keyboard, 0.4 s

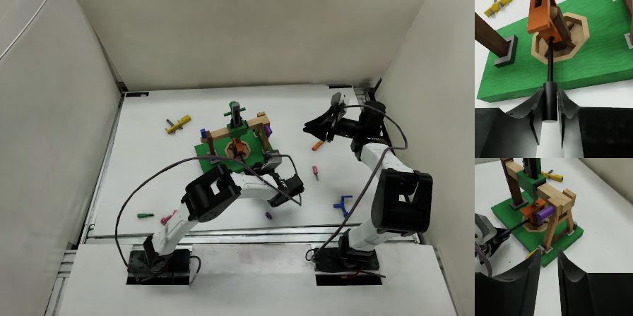R 212 728 571, -92 7 38, 38 0 92, 18. L 17 901 509, -41 20 89, 86 39 32, 16. Camera 964, -2 85 53, 100 3 0

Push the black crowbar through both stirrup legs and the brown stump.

L> x16
